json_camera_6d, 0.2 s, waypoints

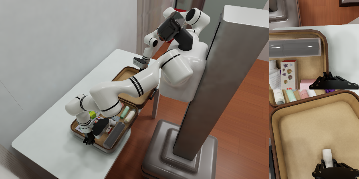R 34 -49 1260, -22 82 52, -70 -51 50, 25. L -232 287 911, -1 71 71, -48 62 -62, 6. Camera 894, 0 -70 -71
{"right": {"position": [0.034, -0.049, 1.260], "rotation": [-0.675, 0.257, -0.692, -0.703, -0.509, 0.497], "gripper": 0.025}, "left": {"position": [-0.232, 0.287, 0.911], "rotation": [0.879, 0.342, -0.334, -0.477, 0.621, -0.622], "gripper": 0.006}}

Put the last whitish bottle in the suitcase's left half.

{"right": {"position": [0.034, -0.048, 1.259], "rotation": [-0.674, 0.255, -0.693, -0.703, -0.508, 0.497], "gripper": 0.011}, "left": {"position": [-0.232, 0.287, 0.911], "rotation": [0.879, 0.342, -0.333, -0.477, 0.621, -0.622], "gripper": 0.000}}
